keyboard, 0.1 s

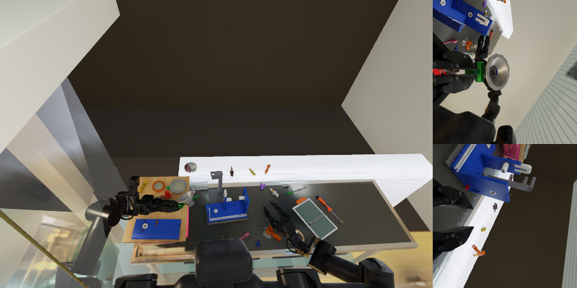R 298 1063 546, -43 13 89, 83 -33 45, 35. L -157 870 439, 99 -5 -10, -11 -51 -85, 8. Camera 1179, 1 73 68, 100 -2 0

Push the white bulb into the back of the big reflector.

R> d18 f13 w12 k4 e1 j1 x1 L> x8
